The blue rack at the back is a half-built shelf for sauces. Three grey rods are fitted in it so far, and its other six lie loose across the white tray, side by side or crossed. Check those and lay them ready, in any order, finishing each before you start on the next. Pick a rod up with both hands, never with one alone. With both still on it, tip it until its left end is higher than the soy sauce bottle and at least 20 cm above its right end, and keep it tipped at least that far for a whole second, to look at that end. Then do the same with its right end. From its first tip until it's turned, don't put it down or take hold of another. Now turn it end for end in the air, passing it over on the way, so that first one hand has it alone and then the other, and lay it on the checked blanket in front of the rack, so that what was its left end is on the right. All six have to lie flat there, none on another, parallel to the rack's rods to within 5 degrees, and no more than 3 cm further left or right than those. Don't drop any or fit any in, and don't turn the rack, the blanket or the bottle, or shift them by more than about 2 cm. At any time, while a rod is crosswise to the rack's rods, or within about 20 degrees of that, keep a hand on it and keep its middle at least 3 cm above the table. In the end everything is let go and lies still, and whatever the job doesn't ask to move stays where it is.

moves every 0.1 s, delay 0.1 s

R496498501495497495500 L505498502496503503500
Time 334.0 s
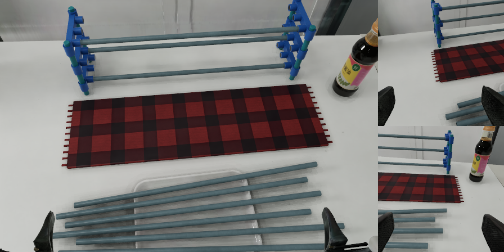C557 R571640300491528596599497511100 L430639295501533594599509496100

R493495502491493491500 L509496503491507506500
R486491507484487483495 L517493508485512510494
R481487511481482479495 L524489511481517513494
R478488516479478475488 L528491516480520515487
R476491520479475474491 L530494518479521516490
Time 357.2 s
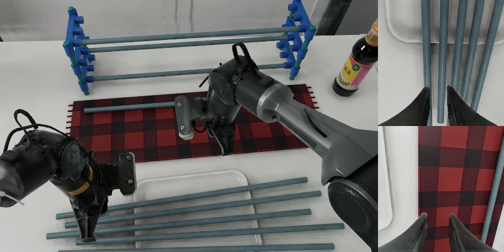C557 R515659347494598517484482597023 L459663306508600500515499401019

R515522429482499499500 L531508514499498504500
R506523440485499500500 L526508508500498503500
R497520458490499500505 L516506503
R491518471494499501500 L509503501
R492512483496500501500 L503501501
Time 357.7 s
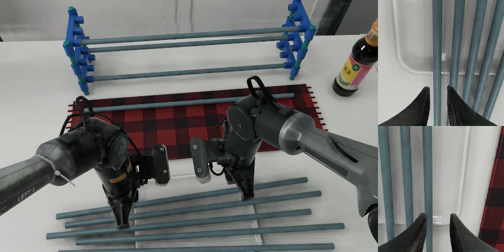C557 R522665324496600499483500599027 L470666311503600499516498401019

R495508489497501500500 L501500502
R497506492497501500500 L501500502
R499505493497501500500
R500505494
R500505494
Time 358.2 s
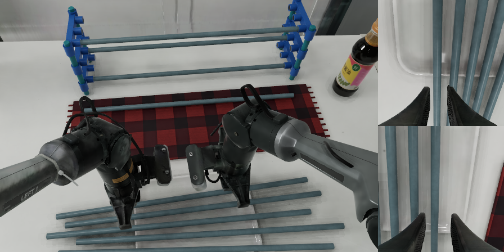C557 R520666322496600499483500598028 L470666311503600499516498401019

R500505494
R500504495
R500503497
R500502499
R500502499
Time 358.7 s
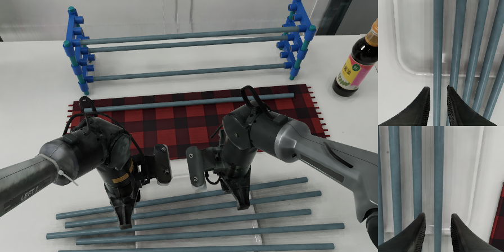C557 R520667321496600497483502599028 L470666311503600499517499401019

R500502499
R500502500
hold
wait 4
R499511500 L499511500
R498522500 L497522501
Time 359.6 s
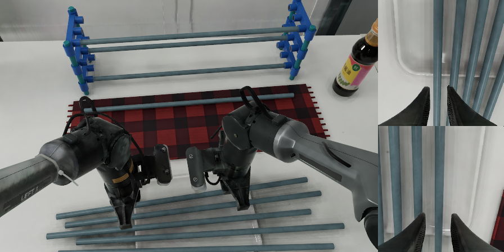C557 R520668321496600497483503599028 L470666311503600499517499401019

R498529499 L497529500
R498530499 L496532499
R499522500 L497525498
R499515500 L498518498
R500508500 L498510497
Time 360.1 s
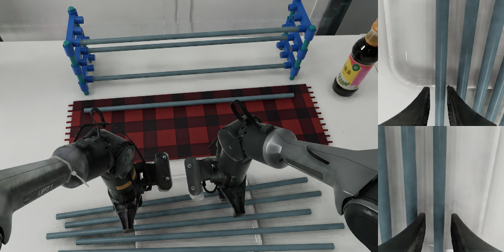C557 R519677320496600496484503599028 L470676312502600500517499401019

R500504500 L498506497
R501502499500499500492 L498504496
R501501499500499500492 L498504496
R501501499500499500495 L498504496
L498504496
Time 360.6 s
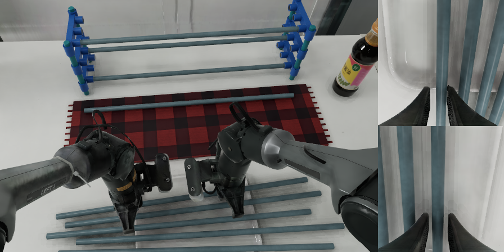C557 R519678320496600497484503599021 L470677312502600500517500401019

L498503497
L499502498
R500500500500500500480 L499501499500500500481
R500500500500500500480 L499500500500500500481
R499500500500500500489 L499500500500500500489
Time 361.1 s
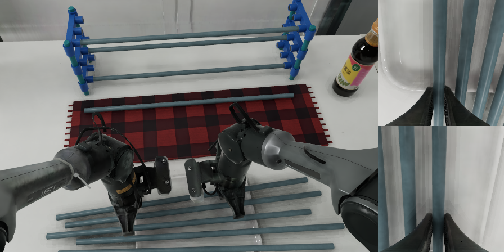C557 R519679320496600496483503599012 L470678311503600499517499401012

R500500500500500500489 L499500500500500500489
R500500500500501500489 L499500500500500500489
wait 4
R499491501 L499491501
R499483502502500500490 L499482502
R496467508506501502490 L496464509505501502490
R493452515510502504490 L494448517510502503490
R488445527517503508490 L490437531516503506490
R484444534521505510490 L487432540521505509490
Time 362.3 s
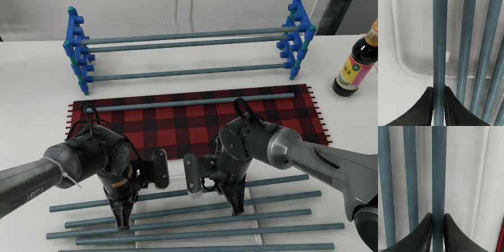C557 R518671321493600501486498599012 L468669313500600504514504401012

R482451538523506512490 L485435546523506511490
R480456541524507513490 L484438548524506513490
R479464542524507515490 L484442549523507515490
R478468543523507516490 L484444548522507516490
R478473543521508518490 L485447547520508517490
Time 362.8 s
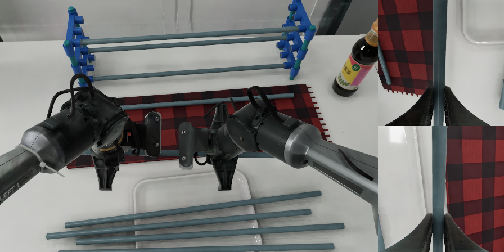C557 R511658334480594526498473596012 L462649329487595528502529404012

R478478541520508519490 L487450547519508518490
R480485535516507517490 L491460540515507517490
R483490531513506514490 L494468534512506515490
R489492520508503509490 L497480521507503509490
R494493511505501505490 L499487511504501505490
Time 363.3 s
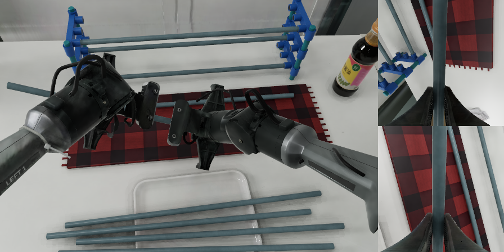C557 R502652348463579549519454587012 L455632347470581551481547414012

R497494506503499501490 L500492505502500502490
R498493504503499501490 L501493503
R498493504503499501490 L501493503
R498493504503499500490 L501493503
R498494504503499500490 L501494502
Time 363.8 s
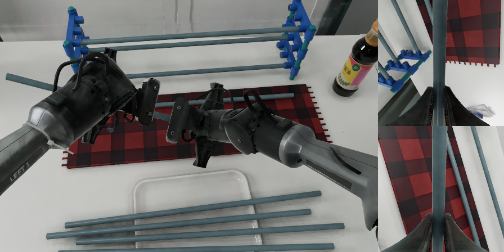C557 R501652349461577551521454586012 L455631348469580552479547414012

R498495503 L501496501
R499496502 L501497501
R500497502
R500497501
hold
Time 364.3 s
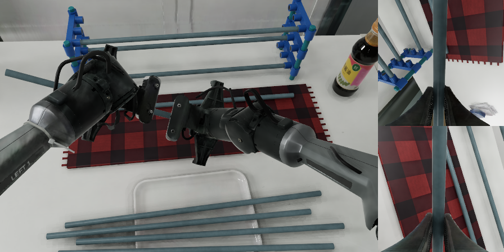C557 R501651350461576552521453586012 L455630349468579553478548415012

hold
hold
hold
R510496499500500495490 L508505499499500495490
R521493499499500490490 L515510499499500490490
R538488498498500481490 L528518499498500481490
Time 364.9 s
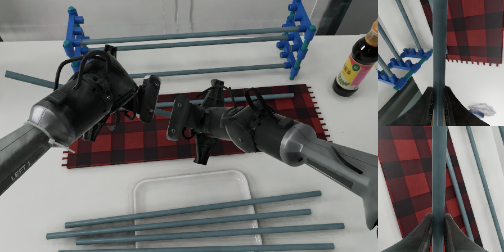C557 R502650350463577552520452585012 L456630349469579552480548415012

R550485497497499475490 L539525500498501475490
R556484496496500471490 L547530500498501471490
R557485496496501470490 L550532499497502470490
R556484496496501470490 L554532499497502470490
R554483496496501470490 L556531499498502470490
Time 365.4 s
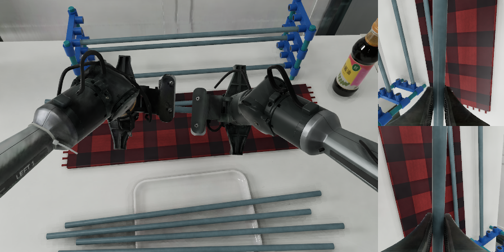C557 R521643351490585551501449586012 L471639349497586551498551414012

R552483496496500470490 L558529498498501470490
R550482496496500470490 L560528497498501470490
R542485496497501475490 L554523497499501474490
R534488496497501479490 L546518498499501478490
R520493497498500487490 L528510499500501486490
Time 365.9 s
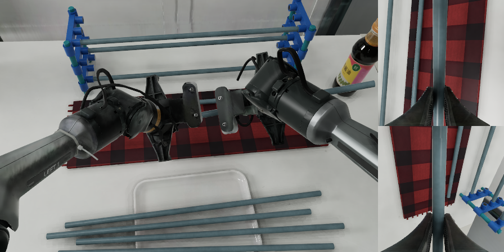C557 R540636352524584550482454587012 L493651350529582549518546413012

R509498498499500494490 L514504500501500493490
R502501499 L504501500501500497490
R499502499
R499502499
R499502499
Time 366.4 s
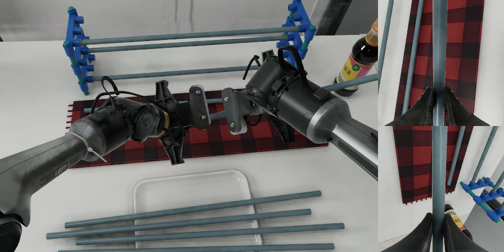C557 R544634352530582549478456587012 L498653349536579549521544413012

R499502499
R499502499
R499502499
R499502499
R499502499
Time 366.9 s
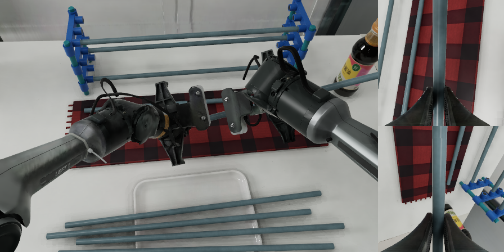C557 R544634352530581549477456587012 L498654349537579549522544413012

R499502499
R499502499
R499502499
R500502499
R500502499
R500502499
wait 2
R500501499499500500521
R500500499499500500521
R496491494503499500525
R495481491508498499512
R499470485509499503506 L501492494497496497490
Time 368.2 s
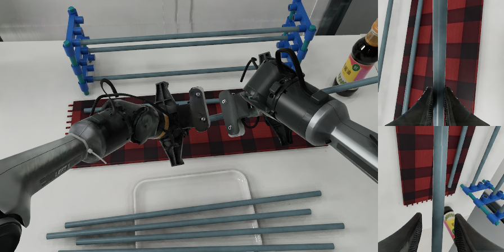C557 R542634350529582550477455587038 L498654349537579549520545413012

R504462483509500507500 L501487487494493494490
R507460481509507517500 L501482478490490491490
R507463478508514525500 L501482470486489490490
R505472481507520530500 L501486469485489490490
R503479485505523532500 L501490470485489491490
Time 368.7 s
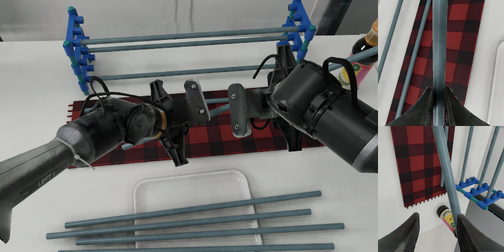C557 R542620342516580558492443582041 L499646344539578548533537413012

R501485490504524532500 L501493473487490492490
R499487492503525532500 L502495474487490492490
R498488494503526532500 L502496475488491492490
R497489495502526532500 L502496476488491492490
R496490497501526531500 L501496476488491492490
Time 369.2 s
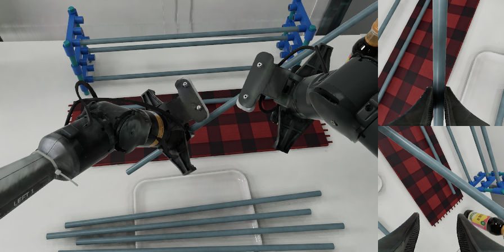C557 R540614338499582558543448574041 L500641336543579544549521415012

R495490498500526531500 L501497476488491493490
R493490499500527531500 L501497476488491493490
R492490500499527531500 L502498476488492493490
R491490501498527531500 L502498475488492492490
R491491501498527531500 L502499474488491492490
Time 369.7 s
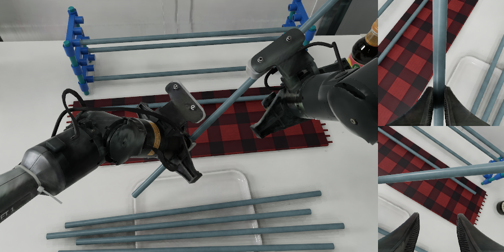C557 R536611336485580558582477552041 L500638328546579541560506420012

R489491501497527531500 L502499473487490491490
R487491501497527531500 L502499473487490491490
R481493499496526531500 L502499470486489490490
R476494497495526531500 L502499468485488489490
R469497493495522527500 L502500465483486487490
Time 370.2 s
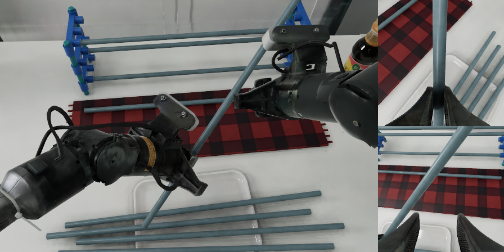C557 R529609336475576560597518518041 L501636319551578537570487430012

R464499490496518524500 L503500465483485486490
R469500490499512515500 L503501472486487488490
R477501492501507508500 L503501479489490490490
R489501498502503502500 L503501488493494494490
R497501501 L502500493496497497490
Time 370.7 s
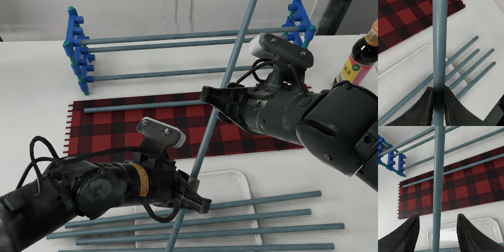C557 R515609330466571562590544498041 L502636307557575533577465447012

R502501504 L502500497
R504502504 L501501498
R504502504 L501501498
R504502504 L501501498
R503501504 L501501498
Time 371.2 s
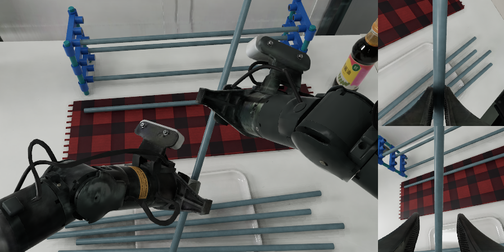C557 R515609330466570562590545498041 L502636306558575533577463449012

R502501503
R501501502
hold
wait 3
R497507507
R493514514
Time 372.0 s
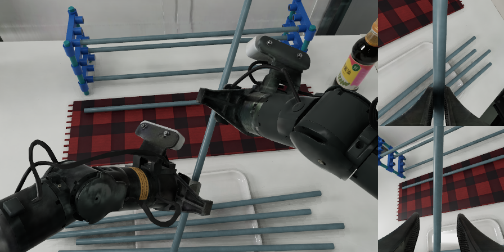C557 R515610331467571563590543498041 L503636306558575532577462449012

R491518518500500500492
R491519517500500500492
R494514512500500500490
R496509507500501500494
R499504503500501500490
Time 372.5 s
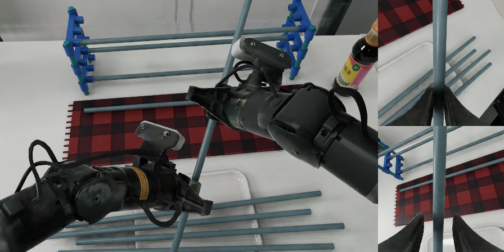C557 R512616337468571563590543498030 L503636306558575532577462449012

R500502501500500501493
hold
hold
hold
R499500498
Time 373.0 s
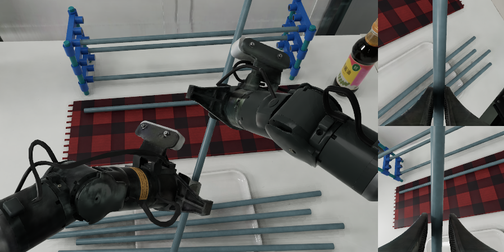C557 R512617338468570564590543498023 L503636306558575532577462449012

R499500498499500500477
R499499499499500500477
R500499499499500500489
R500499499499500500489
R500499499500500500489
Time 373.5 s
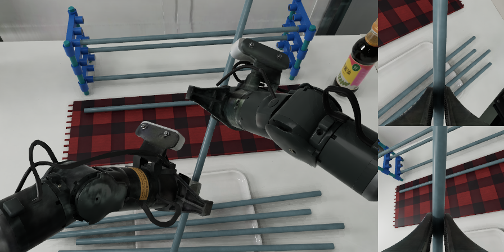C557 R511617338467570563590543498012 L503636306558575532577462449012

L500500501501500500521
L499500501500500500521
L493492497500500500524
L486484494500500500511
R497496504501495496490 L482485492500500501505
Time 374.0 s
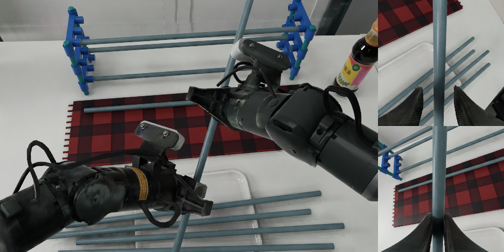C557 R512617337468571563590543498012 L502634305559574533577462449037

R496494508501490491490 L479490494
R493495515503481483490 L474496495500501504500
R493497520503476478490 L469500495501503506500
R492503523503472475490 L466505493502506509500
R492507524503470474490 L466508493502508511500
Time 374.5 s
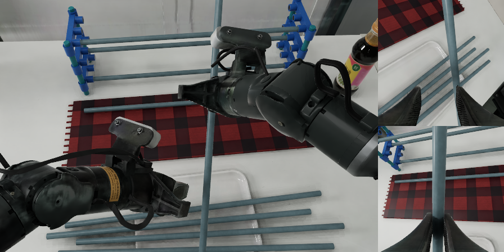C557 R509615342468575558595526519012 L493629304557575534577464448040

R492513525503470474490 L466512492503510513500
R492517525503470475490 L465515492503512514500
R492522526503470475490 L464519492504514516500
R492525527503469476490 L463522493504516518500
R492530527503469476490 L463526492503518519500
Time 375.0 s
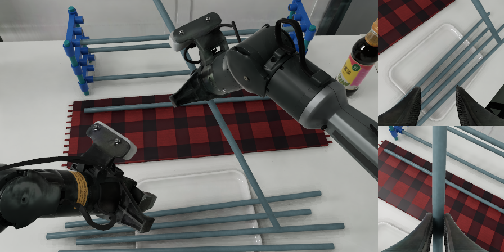C557 R504622352473583549581492558012 L480633301549582530574479436040

R492534527503469476490 L462527492502520520500
R492540528503469477490 L462530490501523521496
R492544529503469477490 L461531490500524521500
R492550530502469477490 L461535488498527521489
R492555531502469476490 L460539488495529522491
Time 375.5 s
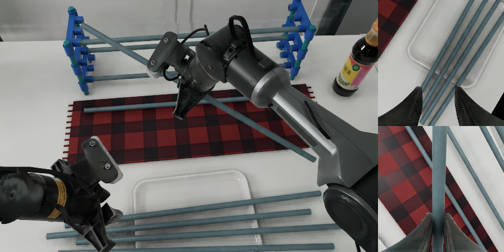C557 R498638362479589541541470586012 L466643298535591522556499417035

R494562530501470477490 L463541488493531521487
R495568529501471478490 L466542489492531519491
R497564522499478483490 L479539494492525515494
R499559517498484488490 L490536498492519511500
R501542510499492493490 L496524501495511506500
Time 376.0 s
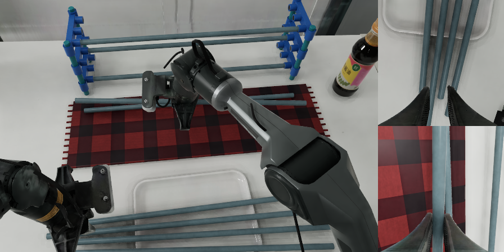C557 R494666372489593534495465594012 L454657295518598505521501402020

R502529506500497497490 L497514501497506504500
R503516506 L498507498498504502500
R502510506 L498505497498502502500
R503507504 L498505497498502502500
R504506503 L498505497498502502500
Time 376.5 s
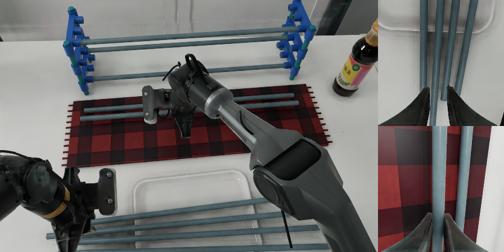C557 R494676373490594532490467594012 L454661296515599502516500401019

R504504503 L498504498
R504503503 L499503498
R504503503 L499502498
R504502503
R504502503
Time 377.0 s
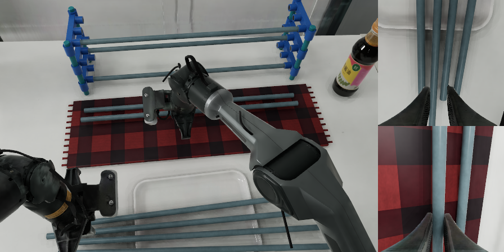C557 R494677373490594533489467594012 L453662296514599501514499401019

R503501502
R502501501
hold
hold
hold
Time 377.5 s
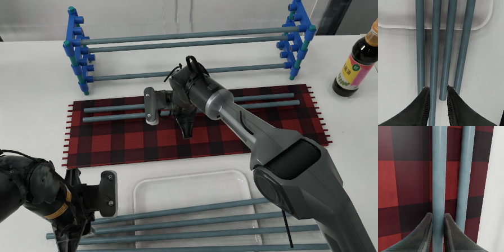C557 R495677374491594533489466593012 L453662295514599501514499401019

hold
R500499500500500500514
R500499500500500500511
R500494499500500500510
R500489497
R505474493
